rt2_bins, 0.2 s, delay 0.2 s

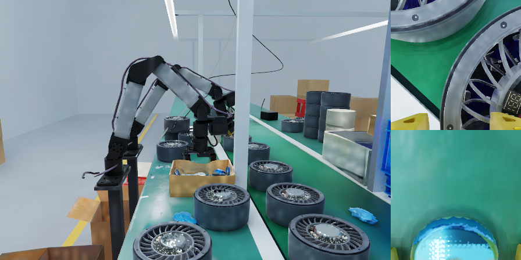R 313 -116 12, -1 5 -100, 100 3 -1, 70. L 482 292 73, 30 29 -91, 70 -72 0, 37. Camera 255 -1132 369, 4 98 -19, 100 -4 0

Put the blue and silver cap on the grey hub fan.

0 128 128 128 127 128 128 147 127 128 128 129 128 129 234
